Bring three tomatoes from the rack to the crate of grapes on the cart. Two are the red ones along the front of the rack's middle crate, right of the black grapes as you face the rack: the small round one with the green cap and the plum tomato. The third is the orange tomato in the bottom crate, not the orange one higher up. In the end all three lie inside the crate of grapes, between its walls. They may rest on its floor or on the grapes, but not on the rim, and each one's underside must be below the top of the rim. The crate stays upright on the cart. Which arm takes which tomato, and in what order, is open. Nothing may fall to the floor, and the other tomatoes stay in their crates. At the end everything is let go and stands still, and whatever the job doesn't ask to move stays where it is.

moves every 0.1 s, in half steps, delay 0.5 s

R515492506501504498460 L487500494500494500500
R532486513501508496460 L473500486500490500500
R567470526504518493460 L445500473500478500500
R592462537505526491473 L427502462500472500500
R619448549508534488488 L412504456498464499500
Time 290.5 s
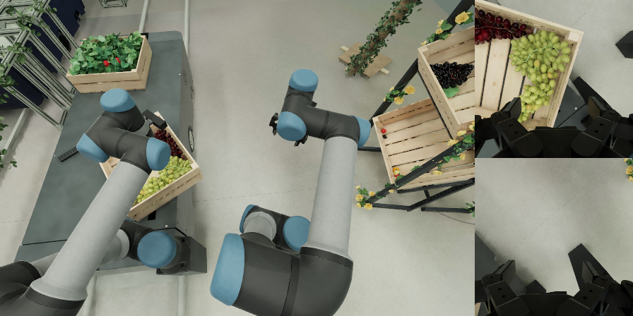C561 R540676374500600501581501441085 L416677358501600499579498439085

R629446553506536485500 L411504453498464499500
R638442556508538486500 L409504453498464499500
R639442554506540485500 L412504451500464500500
R639440554508540486500 L411506453498464499500
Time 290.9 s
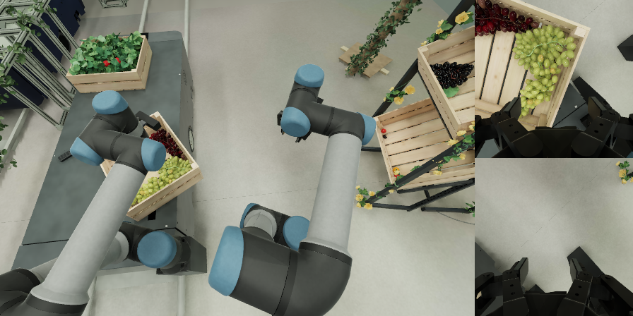C561 R545673376502600502578500437054 L411677356501600499583498444085

R637440553506540485500 L412506451498464499500
R639444554508538486500 L411506453498464499500
R639446552506540485500 L413504454500464500500
R643450545506538485500 L420504460500468500500
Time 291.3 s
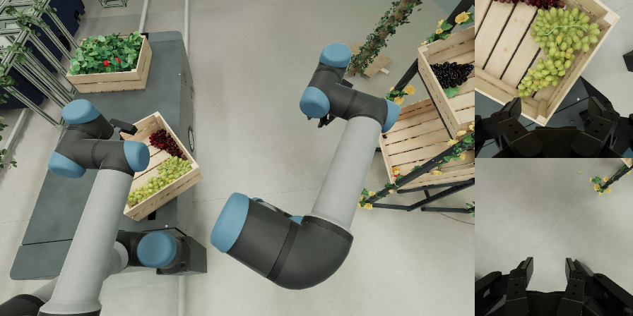C561 R571662387513599506559497420042 L393676348502600500594498467085

R645452539506536485500 L429502464500472500500
R651458530506532487500 L449502474498480499500
R652462527504532486500 L463502482498486499500
R655472517503530488500 L482502491498494499500
